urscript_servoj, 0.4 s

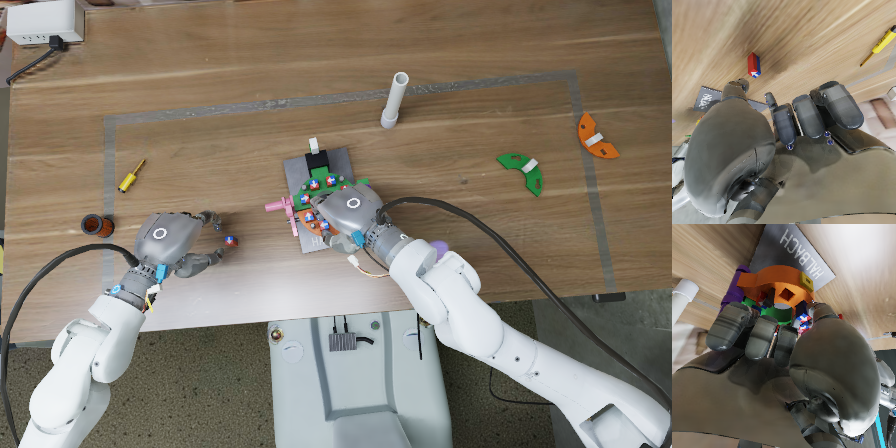R joints -42 -37 -45 -124 -49 -28 39, 471 40 105, 1 24 -97, -99 -14 -5, 14, tips -51 -149 233, -51 -169 232, -27 -142 136, -6 -143 132, 16 -145 128. L joints 79 65 1 -118 25 3 -16, 469 241 86, 4 -26 -97, 100 2 3, 31, tips -49 148 226, -48 188 227, -21 153 128, -1 156 123, 20 157 118. Camera 347 29 888, 16 -2 -99, -11 -99 0
servoj([-0.7418, -0.6391, -0.7802, -2.1676, -0.8632, -0.4903, 0.6774]) # right
rq_move(218) # right
set_thumb([-0.051, -0.149, 0.233]) # right
set_index([-0.051, -0.169, 0.232]) # right
set_middle([-0.027, -0.142, 0.136]) # right
set_ring([-0.006, -0.143, 0.132]) # right
set_little([0.016, -0.145, 0.128]) # right
servoj([1.3707, 1.1386, 0.0093, -2.0584, 0.4436, 0.0574, -0.2729]) # left
rq_move(171) # left
set_thumb([-0.049, 0.148, 0.226]) # left
set_index([-0.048, 0.188, 0.227]) # left
set_middle([-0.021, 0.153, 0.128]) # left
set_ring([-0.001, 0.156, 0.123]) # left
set_little([0.020, 0.157, 0.118]) # left

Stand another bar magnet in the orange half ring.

servoj([-0.7410, -0.6396, -0.7799, -2.1672, -0.8624, -0.4906, 0.6780]) # right
rq_move(186) # right
set_thumb([-0.054, -0.145, 0.234]) # right
set_index([-0.052, -0.173, 0.233]) # right
rq_move(164) # left
set_thumb([-0.049, 0.149, 0.226]) # left
set_index([-0.047, 0.188, 0.227]) # left
